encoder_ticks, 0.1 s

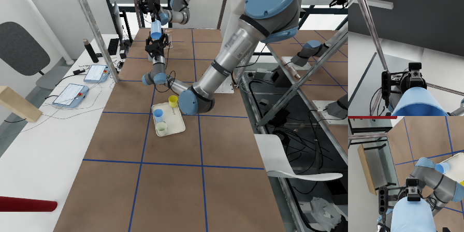R joints 55 -24 76 -30 149 121, 525 111 546, -11 84 -53, -24 -54 -80, 80. L joints -48 -132 -69 -237 -95 -59, 521 138 527, 11 -84 53, -96 4 26, 76. Camera 377 1052 914, 3 -58 -82, -100 -4 -1
2671,1780,2913,1703,3739,3427,80,1500,550,1258,-646,971,1376,76

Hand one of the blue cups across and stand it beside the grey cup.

2667,1783,2908,1704,3737,3425,66,1500,547,1258,-641,970,1376,36
